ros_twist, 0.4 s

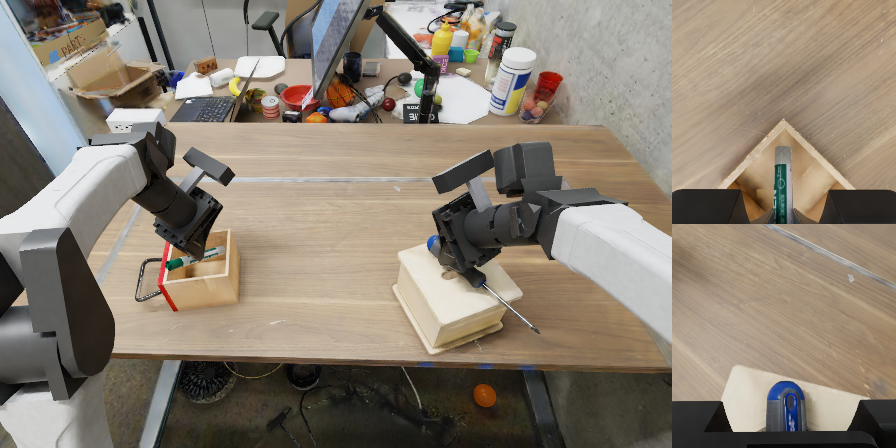R 414 -162 130, 55 39 -73, 59 -81 1, 30. L 448 285 93, 30 -22 -93, -59 -81 0, 14. Camera 15 16 631, 69 2 -73, 2 -100 -1

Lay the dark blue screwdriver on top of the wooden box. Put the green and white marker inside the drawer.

right_twist: {linear: {x: 0.000, y: 0.001, z: -0.019}, angular: {x: 0.00, y: 0.00, z: 0.00}}
right_gripper: {position: 0.000}
left_twist: {linear: {x: -0.002, y: -0.002, z: -0.068}, angular: {x: 0.00, y: 0.00, z: 0.00}}
left_gripper: {position: 0.000}
